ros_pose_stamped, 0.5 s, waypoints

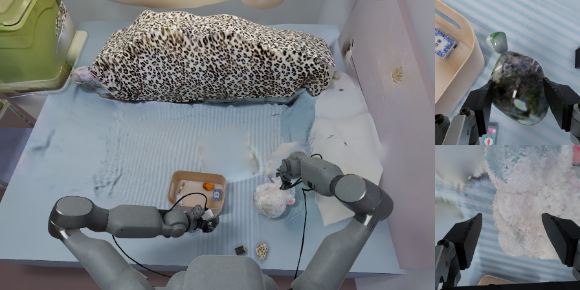R 531 -275 163, 8 8 -99, -97 -22 -10, 62. L 329 48 152, 21 -43 -88, -84 -54 6, 47. Camera 49 10 1413, 48 2 -88, 4 -100 0
right_pose: {position: {x: 0.5307, y: -0.2747, z: 0.1629}, orientation: {x: -0.782, y: 0.621, z: -0.007, w: 0.058}}
right_gripper: {position: 0.0616}
left_pose: {position: {x: 0.3286, y: 0.0479, z: 0.1521}, orientation: {x: 0.853, y: -0.460, z: 0.201, w: 0.141}}
left_gripper: {position: 0.0471}

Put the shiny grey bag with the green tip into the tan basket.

right_pose: {position: {x: 0.5458, y: -0.3788, z: 0.1477}, orientation: {x: -0.827, y: 0.556, z: -0.024, w: 0.084}}
right_gripper: {position: 0.0605}
left_pose: {position: {x: 0.4221, y: 0.1035, z: 0.1632}, orientation: {x: 0.728, y: -0.632, z: 0.182, w: 0.192}}
left_gripper: {position: 0.0300}
